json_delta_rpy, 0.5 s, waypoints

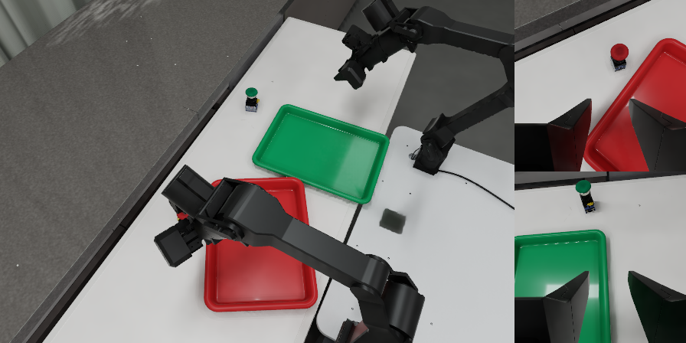R 311 -301 189, 62 12 -78, 6 -99 -11, 34. L 380 271 210, 51 -12 -85, -36 -93 -8, 33. Camera 122 497 874, 28 -49 -83, -87 -49 0

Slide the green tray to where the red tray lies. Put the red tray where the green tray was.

{"right": {"position": {"x": -30.7, "y": -3.0, "z": -82.8}, "rotation": {"roll": 7.2, "pitch": 5.2, "yaw": 2.3}}, "left": {"position": {"x": 29.2, "y": -19.1, "z": -76.4}, "rotation": {"roll": -3.6, "pitch": 15.3, "yaw": -28.0}, "grip": 0.39}}
